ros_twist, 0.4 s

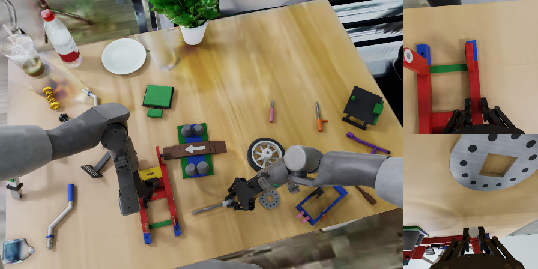R 330 -32 26, -24 56 -79, -94 -35 3, 14. L 298 208 16, -47 -17 -87, -34 94 0, 16. Camera 123 25 878, 43 4 -90, 10 -100 0

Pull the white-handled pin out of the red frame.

right_twist: {linear: {x: -0.001, y: 0.000, z: -0.005}, angular: {x: 0.00, y: 0.00, z: 0.00}}
right_gripper: {position: 0.000}
left_twist: {linear: {x: 0.000, y: 0.000, z: 0.000}, angular: {x: 0.00, y: 0.00, z: 0.00}}
left_gripper: {position: 0.000}
